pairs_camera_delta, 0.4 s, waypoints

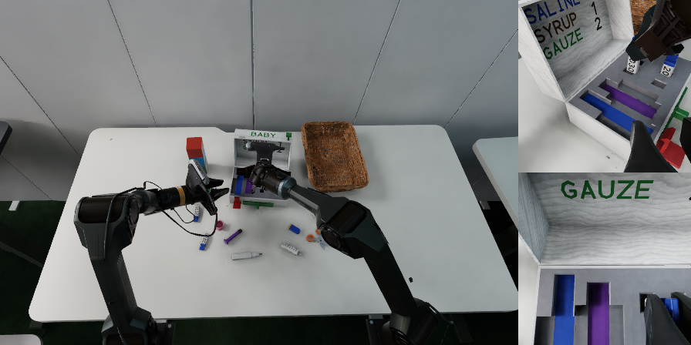R 17 -1 1044, 3 -4 100, 100 9 -2, 10. L -114 44 985, 78 -15 61, 51 72 -47, 29. Camera 963, 1 -55 -84

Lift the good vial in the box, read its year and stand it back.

R: position x=+0 y=+8 z=+16 rotation rx=-0.4 ry=+0.1 rz=-0.3 grip=-10 | L: position x=+0 y=-1 z=+0 rotation rx=+0.1 ry=-0.1 rz=+0.7 grip=+1
